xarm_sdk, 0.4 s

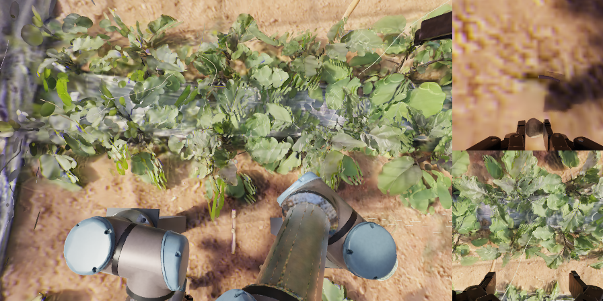R 369 -358 1133, 48 -1 -88, -2 100 -2, 88. L -343 230 123, -1 0 -100, -1 -100 0, 23. Camera 75 3 1470, 25 1 -97, 2 -100 -1
right.set_servo_cartesian([369.0, -357.6, 1132.7, -178.5, 28.6, -178.1])
right.set_gripper_position(849)
left.set_servo_cartesian([-342.8, 230.4, 123.4, 179.7, 0.3, -0.7])
left.set_gripper_position(225)

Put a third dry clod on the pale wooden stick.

right.set_gripper_position(850)
left.set_servo_cartesian([-276.9, 84.7, 90.7, 179.7, 0.1, -0.6])
left.set_gripper_position(3)
